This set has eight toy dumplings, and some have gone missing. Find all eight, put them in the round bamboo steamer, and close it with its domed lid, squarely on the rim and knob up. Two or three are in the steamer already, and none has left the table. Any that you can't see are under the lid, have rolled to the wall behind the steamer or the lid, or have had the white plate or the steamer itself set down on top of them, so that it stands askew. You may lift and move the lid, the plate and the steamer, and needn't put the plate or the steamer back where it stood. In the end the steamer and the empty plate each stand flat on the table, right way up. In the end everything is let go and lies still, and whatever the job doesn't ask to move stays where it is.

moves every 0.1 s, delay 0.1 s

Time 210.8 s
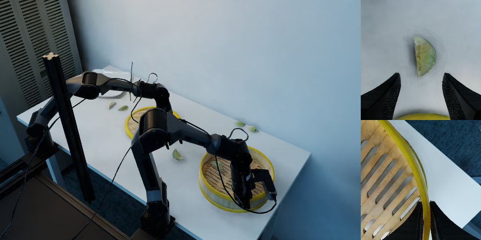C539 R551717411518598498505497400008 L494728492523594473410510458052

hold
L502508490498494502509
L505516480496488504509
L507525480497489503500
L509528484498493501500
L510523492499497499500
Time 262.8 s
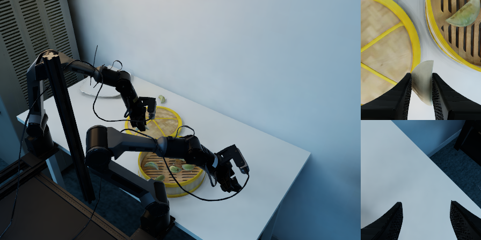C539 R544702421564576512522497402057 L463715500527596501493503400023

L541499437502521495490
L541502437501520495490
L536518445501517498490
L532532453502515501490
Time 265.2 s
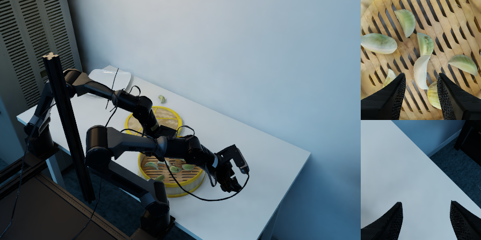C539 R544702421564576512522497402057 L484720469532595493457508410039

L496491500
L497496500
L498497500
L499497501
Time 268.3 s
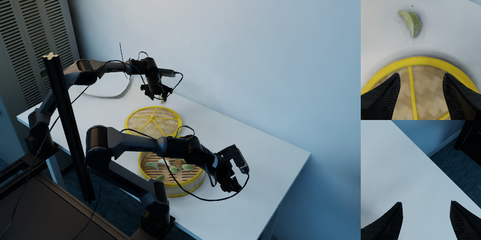C539 R544702421564576512522497402057 L475721559512593536597497475053

L501521550504474494500
L502520535503483496500
L499514518501491499500
L497508509500495501500
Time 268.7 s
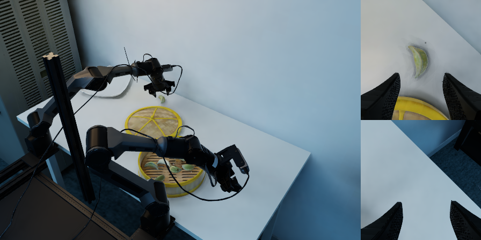C539 R544702421564576512522497402057 L477728577509590544599487507053

L496503505500497501500
L495502503500497502500
L495504503500498502500
L495503502500498502500
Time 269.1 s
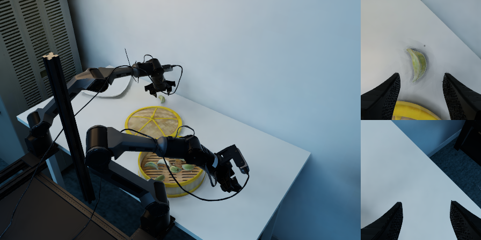C539 R544702421564576512522497402057 L478728578509589544599486509053

L496503502
L496502502
L498501502
hold
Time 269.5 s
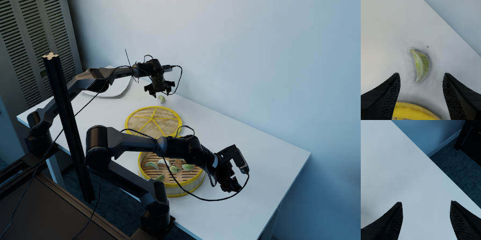C539 R544702421564576512522497402057 L476729579507590544599488510053

hold
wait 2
L502511506501499499500
L503523513501497499500
L503525515501497499500
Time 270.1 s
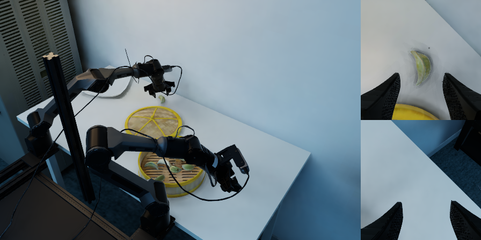C539 R544702421564576512522497402057 L476731580506589544599488511053

L503522514
L504515510
L506510509
L506507507501501498500
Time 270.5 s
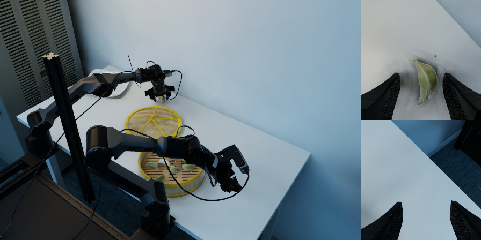C539 R544702421564576512522497402057 L476739583503590544598489514053

L505506505
L503503503
L503503502
L503503501500502499460
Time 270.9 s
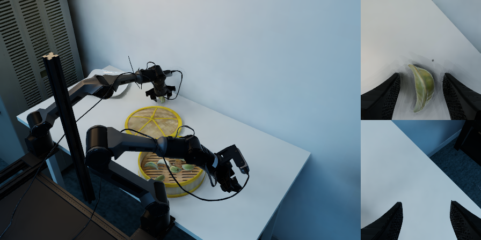C539 R544702421564576512522497402057 L477740585504589545598488515053

L502503501500502499460
L502503500500502499462
L502503500500501499474
L502502500500501499474
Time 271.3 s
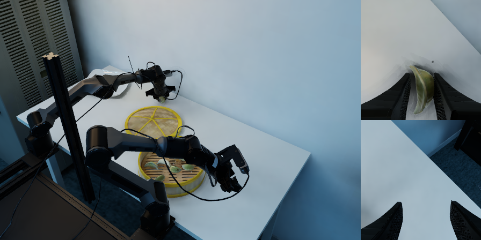C539 R544702421564576512522497402057 L477740585505589545598487514027

L502502500500501499474
L502496499
L501490497
L500476495501501498490
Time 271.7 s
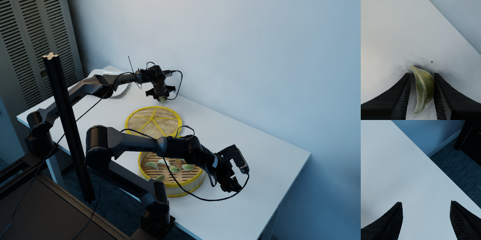C539 R544702421564576512522497402057 L477740585505589545598487513027

L500462493502501497490
L501456493502501496490
L502455493503501495490
L502469494502500497490
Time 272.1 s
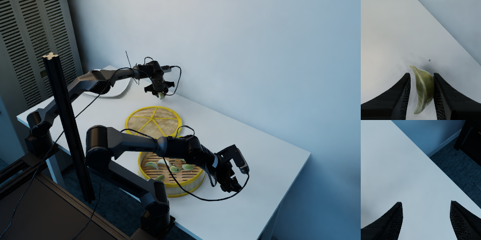C539 R544702421564576512522497402057 L476732584508588546598485512027

L502483495
L502490496
L501492496
L501492496
L501492497
L501492497
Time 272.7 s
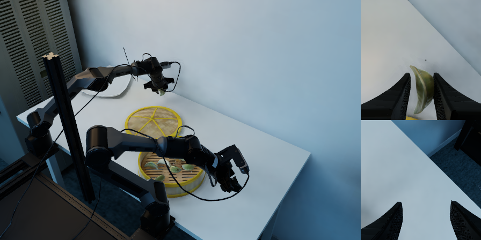C539 R544702421564576512522497402057 L476727584509588547598483512026

L500493499
L500494500
L500497500
hold
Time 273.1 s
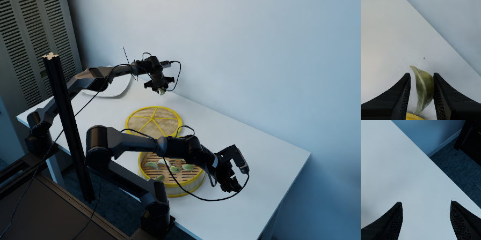C539 R544702421564576512522497402057 L477726583510588547598483512026

hold
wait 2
L496498491498501501490
L492496482497501502490
L495494460494504502490
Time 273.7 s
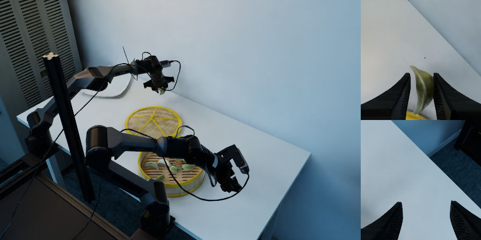C539 R544702421564576512522497402057 L476725582509588547598484512026

L501495441492506501490
L510496426491509499490
L516496420492510497490
L518496419492511495490
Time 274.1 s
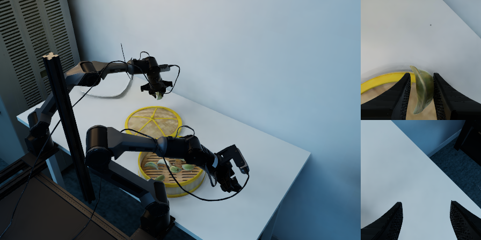C539 R544702421564576512522497402057 L475721563509591540599487507026

L518497419492511494490
L518497420492511494490
L518496420492511493490
L518496420492510493490
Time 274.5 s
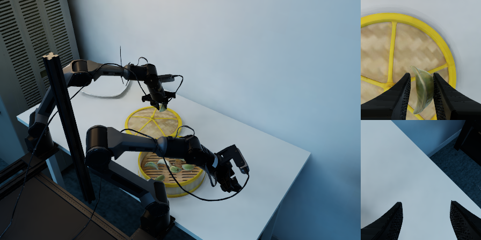C539 R544702421564576512522497402057 L480719537518593531598482495026

L518496419492510493490
L518496419491510492490
L517496419491511492490
L517495419490511492490
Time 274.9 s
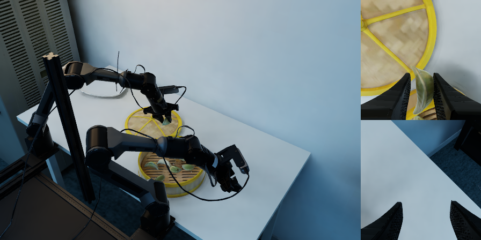C539 R544702421564576512522497402057 L486716510528594521595475485026

L517494419490510492490
L517494419490509492490
L519491419489509490490
L520493419489509490490
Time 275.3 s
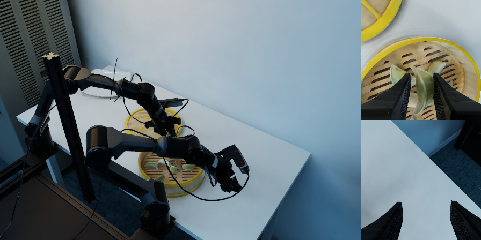C539 R544702421564576512522497402057 L490713484537592508591465476026

L520498419488509491490
L520515426489507495490
L519530434490505498490
L516543455492501502490
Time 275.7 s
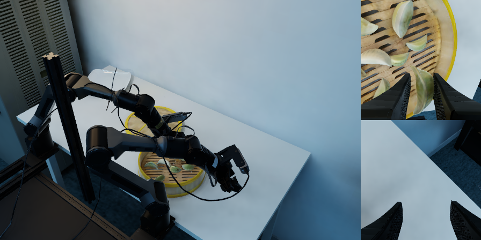C539 R544702421564576512522497402057 L496712458545589494585455472026

L513549472494499504490
L509542486496499504490
L508533494498499502490
L506519497
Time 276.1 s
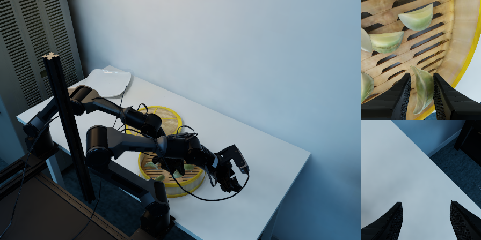C539 R544702421564576512522497402057 L498726449541591489587458473026

L506509497
L505505498499499499517
L504504498499499499517
L503505499499500499513
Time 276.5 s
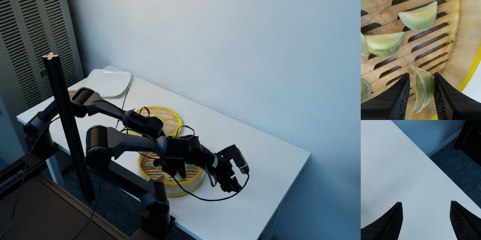C539 R544702421564576512522497402057 L499729448541591489587458474028

L503506500
L502506500
L500505500
L498496500
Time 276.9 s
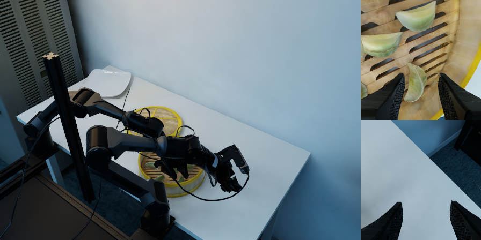C539 R544702421564576512522497402057 L500729448542590489586457474042

L495488501499500499500
L492475502499501498500
L490462503498501496500
L492461503498501495500
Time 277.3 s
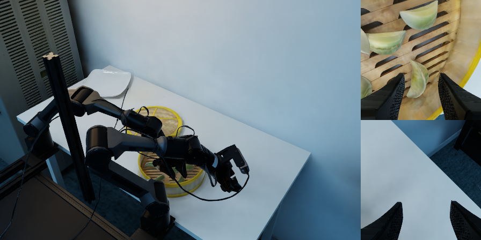C539 R544702421564576512522497402057 L498726448542590488586456474042

L493467503499501496500
L496481503
L497490503
L498495502
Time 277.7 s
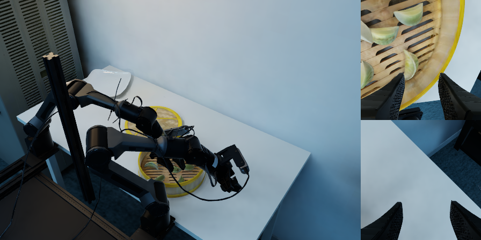C539 R544702421564576512522497402057 L497718448546588486584452474042

L498496502
L498496502
L498496502
L499496502
L499497502
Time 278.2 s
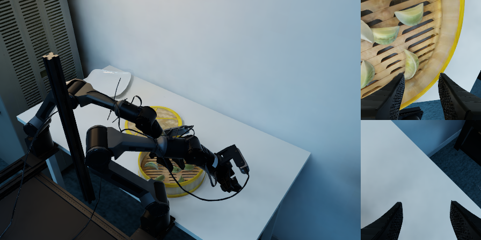C539 R544702421564576512522497402057 L496717448546588486584452474042

L499498502
hold
hold
hold
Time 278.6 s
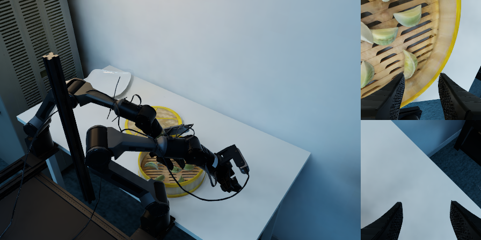C539 R544702421564576512522497402057 L497716449546588486584452474042

hold
hold
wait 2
L499495503501502498500
L498489507503505497500
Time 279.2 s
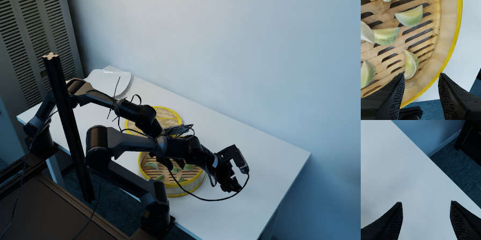C539 R544702421564576512522497402057 L496716449546588487584453474042

L492488525508510497500
L488488542511514497500
L483494559515517498500
L481499568517519499500
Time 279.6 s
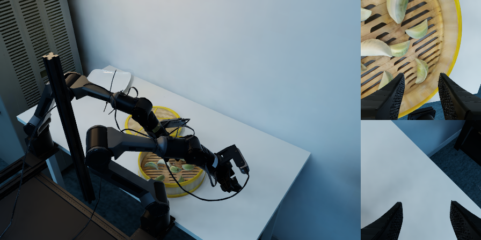C539 R544702421564576512522497402057 L491713459544589489580455460042

L480502571518519499494
L480503571518519500494
L480503571517519500495
L480503571517519500500
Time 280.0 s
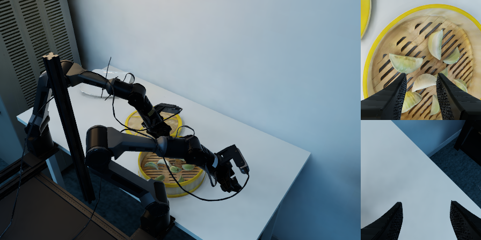C539 R544702421564576512522497402057 L483714484540592497570467436036

L480503571516519500500
L480503571516518500500
L480503572516517500500
L480503572516517500500
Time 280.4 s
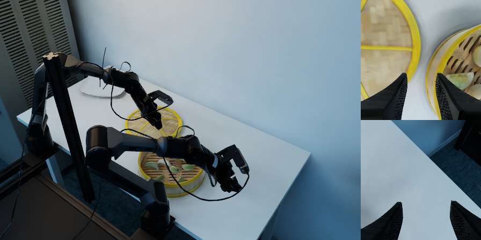C539 R544702421564576512522497402057 L474716508537593505555482419035

L482505566515516501500
L484507560513515502500
L490509542509510502500
L496512526505506502500
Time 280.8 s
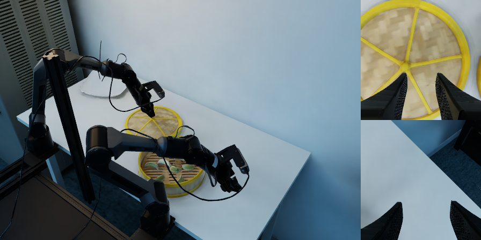C539 R544702421564576512522497402057 L467717530536593512540496408035

L501512512
L503510505
L504506501
L505504502
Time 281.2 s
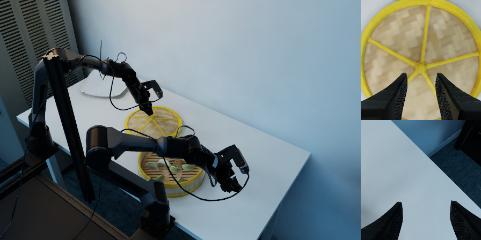C539 R544702421564576512522497402057 L465719535534593513536499407035

L505504502
L504504501
L504502501
L503501501
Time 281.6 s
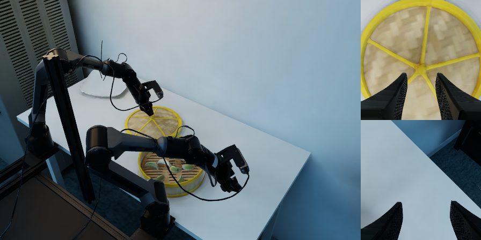C539 R544702421564576512522497402057 L466720535535593513536499407035

hold
hold
hold
hold
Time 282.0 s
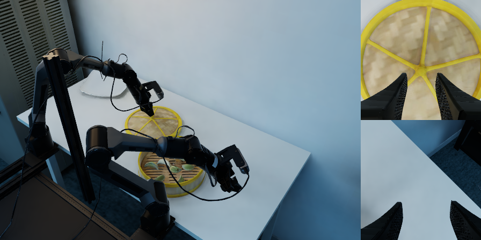C539 R544702421564576512522497402057 L466720535535593513536499407035

L506511501
L511523503
L510524502
L507520501
L504512500
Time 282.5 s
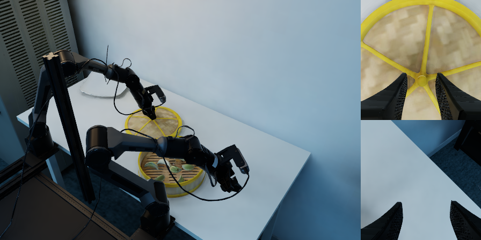C539 R544702421564576512522497402057 L468727536535593513537499407035

L503508499
L501504498
L500503498
L499502498
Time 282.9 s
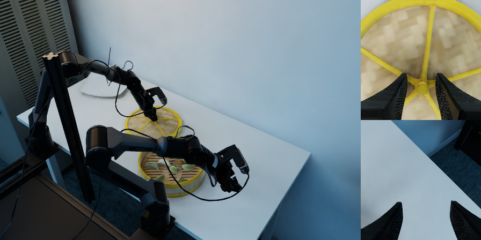C539 R544702421564576512522497402057 L469729537535593513537499407035

L499502498
L499502498500501500465
L499502498500501500465
L499502498500501500481
